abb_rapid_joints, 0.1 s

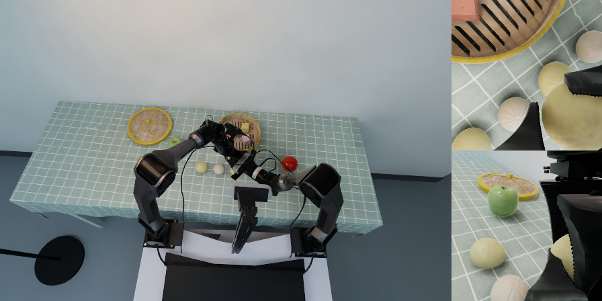R joints 45 110 -33 -6 -59 -12, 297 35 125, 61 76 -22, 79 -57 23, 44. L joints -36 102 -76 -14 55 9, 295 36 128, 5 -30 -95, -61 -76 21, 64. Camera -168 43 1024, 48 2 -88, 6 -100 1
T_ROB_R: MoveAbsJ [44.7,109.5,-33.0,-5.6,-58.6,-11.9], vmax, fine, tool0;
T_ROB_R: g_MoveTo 44.2;
T_ROB_L: MoveAbsJ [-36.1,101.8,-75.7,-14.5,55.1,9.1], vmax, fine, tool0;
T_ROB_L: g_MoveTo 63.7;

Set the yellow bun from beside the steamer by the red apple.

T_ROB_R: g_MoveTo 39.4;
T_ROB_L: MoveAbsJ [-35.8,101.4,-76.3,-14.4,56.3,9.3], vmax, fine, tool0;
T_ROB_L: g_MoveTo 64.7;
